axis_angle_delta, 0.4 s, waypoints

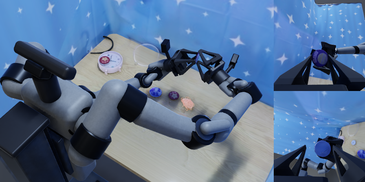R 524 -212 293, 32 94 13, 21 7 -97, 78. L 523 -192 280, 16 -76 62, -99 -13 10, 49. Camera -330 -496 1177, 52 35 -78, 56 -83 0

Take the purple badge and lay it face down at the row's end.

right position: -0.1 1.0 -0.8; rotation: -0.48 0.80 -0.36 1.0; gripper: 7.9
left position: 0.0 0.0 0.0; rotation: -0.44 0.55 -0.71 0.1; gripper: 0.5
